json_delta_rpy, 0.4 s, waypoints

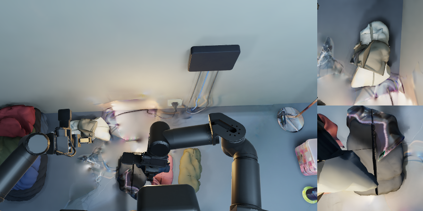R 268 53 123, 0 10 -99, 100 -8 -1, 84. L 369 382 200, 26 2 -97, 9 -100 0, 107. Camera 42 19 1328, 41 0 -91, 0 -100 0

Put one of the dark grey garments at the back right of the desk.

{"right": {"position": {"x": 65.6, "y": -144.4, "z": -7.7}, "rotation": {"roll": -0.6, "pitch": -0.2, "yaw": 1.7}, "grip": 0.41}, "left": {"position": {"x": 0.1, "y": 0.0, "z": 0.0}, "rotation": {"roll": -0.1, "pitch": 0.0, "yaw": 0.0}}}
